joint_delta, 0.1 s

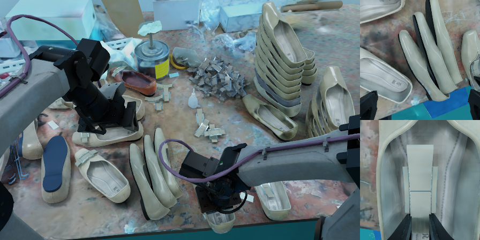R joints 60 95 50 -40 6 51, 152 -75 40, 14 2 -99, 17 -99 0, 15. L joints -19 92 86 -72 14 -12, 297 162 213, 11 -30 -95, -17 -95 27, 89. Camera -115 35 728, 64 -5 -77, -7 -100 0

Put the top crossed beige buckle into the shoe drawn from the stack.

R502508490504496504496 L500500500500500500501
